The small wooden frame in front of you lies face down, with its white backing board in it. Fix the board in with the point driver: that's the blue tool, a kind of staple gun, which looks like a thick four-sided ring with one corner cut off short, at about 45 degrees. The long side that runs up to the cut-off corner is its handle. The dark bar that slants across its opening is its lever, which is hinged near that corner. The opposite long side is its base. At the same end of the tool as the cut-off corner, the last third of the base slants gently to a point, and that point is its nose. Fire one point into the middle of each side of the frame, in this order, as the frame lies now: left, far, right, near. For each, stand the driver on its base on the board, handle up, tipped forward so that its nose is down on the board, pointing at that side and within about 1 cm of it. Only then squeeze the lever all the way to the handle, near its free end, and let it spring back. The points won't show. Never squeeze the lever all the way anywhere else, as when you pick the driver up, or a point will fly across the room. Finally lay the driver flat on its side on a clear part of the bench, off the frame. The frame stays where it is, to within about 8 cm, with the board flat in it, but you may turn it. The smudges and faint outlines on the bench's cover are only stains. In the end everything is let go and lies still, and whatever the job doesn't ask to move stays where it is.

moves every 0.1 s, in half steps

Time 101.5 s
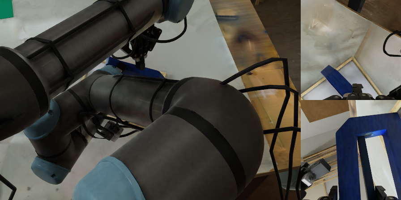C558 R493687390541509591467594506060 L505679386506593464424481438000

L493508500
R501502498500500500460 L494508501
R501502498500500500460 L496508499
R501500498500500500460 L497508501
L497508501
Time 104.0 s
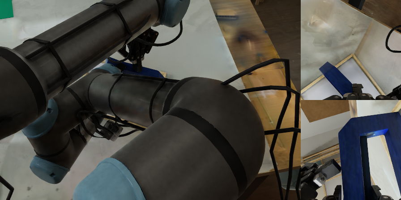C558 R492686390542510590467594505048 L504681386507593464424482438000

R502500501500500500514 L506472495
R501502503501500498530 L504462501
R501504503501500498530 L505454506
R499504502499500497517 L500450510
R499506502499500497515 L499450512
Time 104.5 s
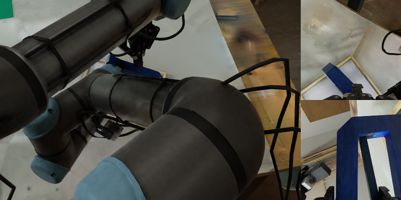C558 R493687391542509590468595505073 L504676386506593464424481438000

R499506502499500497509 L495450514
R499506502 L494450515
R499506502 L494450515
R499506502 L494458513
R499506502 L488462511500498500540
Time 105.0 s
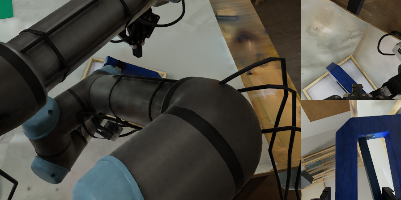C558 R492688391542509590469595505078 L503669389506593464424481438000

R499506502 L482464509501494498540
R499504502499500497500 L475464507501490498540
R499504502 L471462507502486497540
L469458506502484497540
R499504502 L469460506502484497540
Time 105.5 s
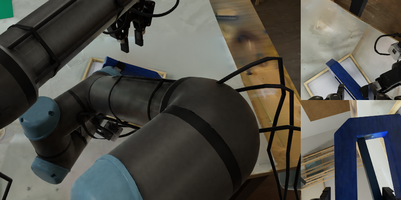C558 R492689391542509591470595505078 L500664390509593465427482434040

R499504502 L468460505501484496540
R499504502 L469464506501486496540
R500502500498500499490 L468466505502484494536
R500500500498500499490 L464468502502484494520
R500500500498500499490 L464468500502482494509
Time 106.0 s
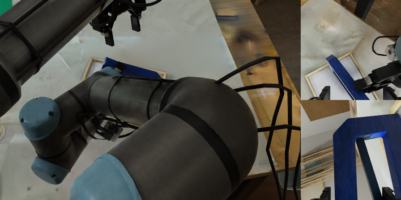C558 R492689391542509590470595504076 L495659391514593466432484428083

L461468500503480495507
R500498500500500500494 L462468498503480495500
L460468499503480495500
L467474499502484497500
R500496500500500500490 L466476496501484496500
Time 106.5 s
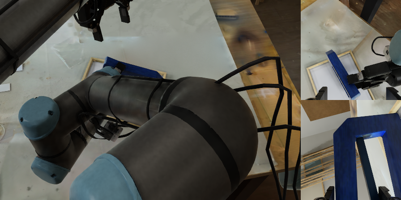C558 R492689391542509590471595504068 L489655391519593469439487422087

R500496500500500500490 L466478496501482496500
R499494497500500500490 L463476494502482494500
R499494497 L460476494502480494500
R499494497502500501492 L458476493502480494500
R499496497 L460476494502480494500
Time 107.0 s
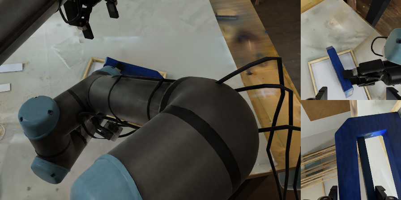C558 R492689391542509590471595504059 L484652390524593472446488417087

R499494497 L458478493502480494500
R499494497 L458478493503478495500
R499494497 L457480492503478495500
R499494497 L455480491503478495500
R499492497 L455480491502478494500
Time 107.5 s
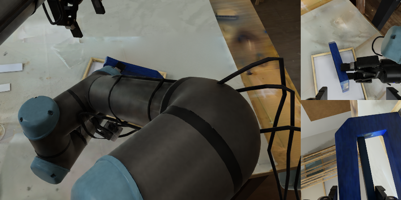C558 R492688391542509590470595505059 L477649390530592476456491411087

R499494497 L461482490502480494500
R501490498 L461484490502480494500
R500488500 L461484490502480494500
R500484500 L459486489502480494500
R500482500 L457486488502478494500
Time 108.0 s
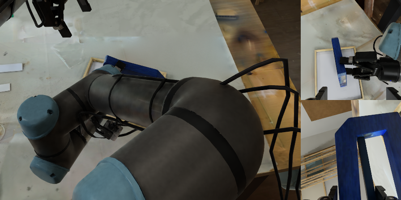C558 R492686390542509590470595505059 L471647388535592480466493406087

R500482500 L455486488502478494500
R499482502 L462486488503480495500
R499488502 L460488487503480495500
R499492502 L460488487503480495500
R499496502 L459488486502480494500
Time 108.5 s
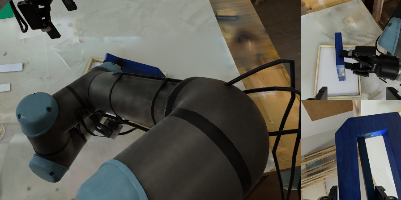C558 R492684390542509590470595505059 L465646387539591486476495403087

L456488487502478494500
L454488486502478494500
L460490487502480494500
L460492487502480494500
L460492487502480494500
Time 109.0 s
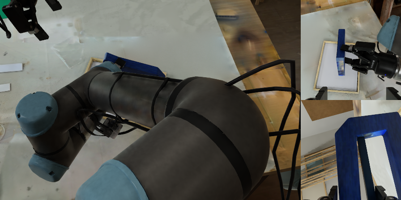C558 R492684391542509590470595505059 L458644385543590491486496401087

L459492486503480495500
L457492485503478495500
L455492484503478495500
L461492486502480494500
L461492486502480494500
